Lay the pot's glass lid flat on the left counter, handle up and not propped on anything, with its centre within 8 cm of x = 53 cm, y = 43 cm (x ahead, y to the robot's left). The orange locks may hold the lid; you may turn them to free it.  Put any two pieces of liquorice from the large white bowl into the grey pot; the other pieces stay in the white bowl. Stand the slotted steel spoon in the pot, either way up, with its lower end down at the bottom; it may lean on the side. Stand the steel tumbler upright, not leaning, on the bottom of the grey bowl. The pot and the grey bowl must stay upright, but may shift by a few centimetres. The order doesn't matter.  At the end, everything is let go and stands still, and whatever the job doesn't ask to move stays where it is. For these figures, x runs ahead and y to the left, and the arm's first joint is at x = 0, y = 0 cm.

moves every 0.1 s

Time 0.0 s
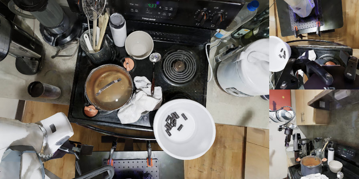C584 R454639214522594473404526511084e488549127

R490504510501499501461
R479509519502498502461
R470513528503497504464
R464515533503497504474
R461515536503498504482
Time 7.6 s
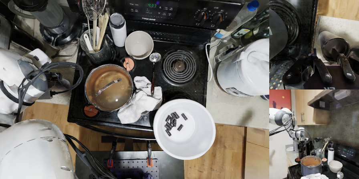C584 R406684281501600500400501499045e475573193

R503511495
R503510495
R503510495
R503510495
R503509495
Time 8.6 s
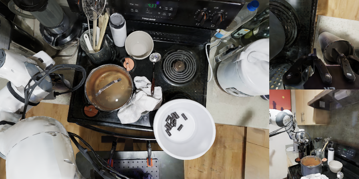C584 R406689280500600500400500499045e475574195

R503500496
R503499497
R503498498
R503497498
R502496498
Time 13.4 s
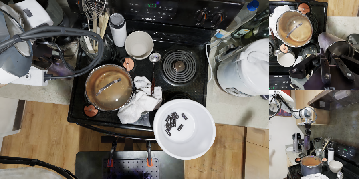C584 R437626286500600497401500512007e486559178

R540492500502506501493
R542493500503506501493
R547493501503507500493
R537493500503505500493
R538494503503506501493
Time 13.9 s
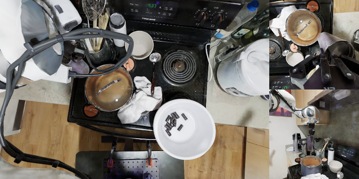C584 R451626289500600497402501519007e489558176

R539494505503506501493
R544495507503507501493
R536495505503506501493
R537495507504506501493
R537495510504506501493
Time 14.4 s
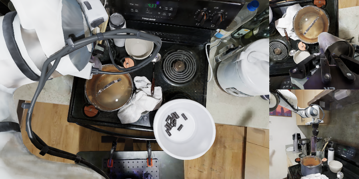C584 R465626292500600496404501527007e492558177

R541496513504507501493
R532495512504505502493
R533496517504506502493
R534497521504506502493
R538498527504507502493
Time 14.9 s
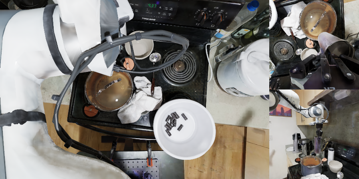C584 R479627294500600496406501534007e495558178

R529498525504506502493
R530499529504506502493
R530499531504506502493
R535499535504507501493
R528497529503505501493
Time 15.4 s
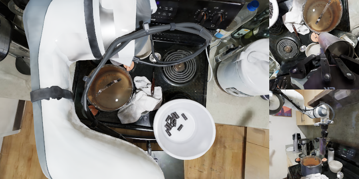C584 R491628302499600498409500541007e498562183

R530498531503506501493
R531499533502506501493
R535499536502507500493
R528498531502506500493
R528499532502506500493
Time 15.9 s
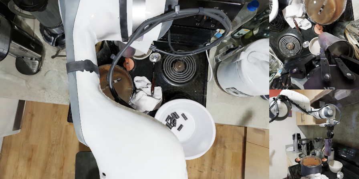C584 R502631311497600498412499547007e501569192

R526499532503506500493
R525498531503506499493
R524497529503506499493
R521496526502505499493
R515495521502504499493
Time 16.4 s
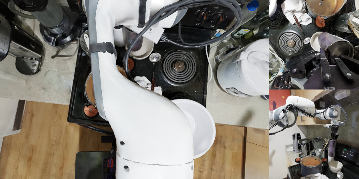C584 R509633318496600498414498551007e503578200

R513495519503504498493
R513494517503504498493
R513494515503504498493
R513494514502504498493
R513494514502504497493
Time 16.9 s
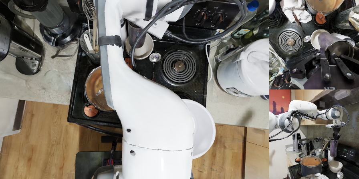C584 R512633321495600498415497552007e504584205

R512495515502504497493
R511495515503504497493
R508495513503503497493e498521512
R506494511503503497493
R504493509503502497493
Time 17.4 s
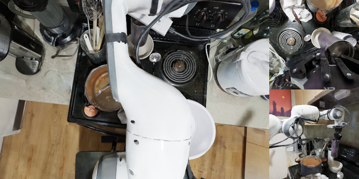C584 R514634323495600498416497554007e505592209

R503492507503502497493e497503502
R503492506503502497493e497500500
R504492505503502497493
R503493505503502497493
R502495504502502498493
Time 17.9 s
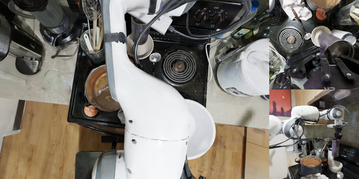C584 R515633324497600500416497554007e504593210

R502497503e499498499
R501498501
hold
hold
hold
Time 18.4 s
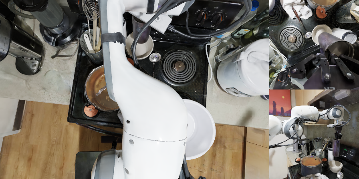C584 R515632325498600501417498555007e504593210

hold
R497516502
R496530504
R496544502
R497550496
R498550491
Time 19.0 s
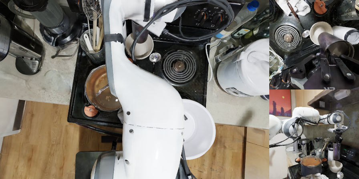C584 R514645329499600502417498555007e504592209

R499536488
R499534486
R498535486
R498539487
R497533488
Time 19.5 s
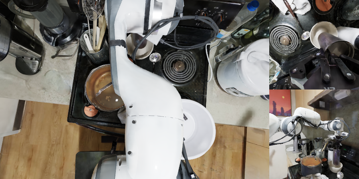C584 R515660329499600501417498555007e505589208

R497532488
R497527489
R497523490
R497520491
R497516492
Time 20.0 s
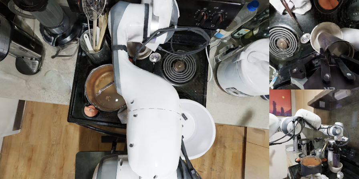C584 R515671328499600501417499555007e505589208

R496511493
R496509494
R496508494
R497508495
R497509495
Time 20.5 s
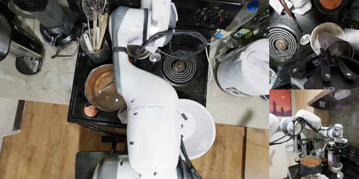C584 R515675327499600501417499555007e505589208

R497510495
R497508496
R497506496
R497504497
R496503496
R496504496
R497504496
